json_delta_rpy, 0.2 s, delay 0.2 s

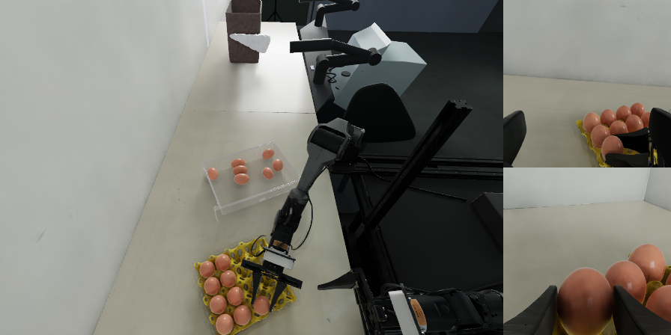R 308 255 67, 30 93 -22, 95 -30 0, 41. L 185 309 224, 99 8 -12, 9 -99 5, 98. Camera 330 399 736, 3 -66 -75, -100 -5 0

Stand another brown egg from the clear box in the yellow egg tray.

{"right": {"position": {"x": 0.1, "y": -0.4, "z": -0.1}, "grip": 0.37}}
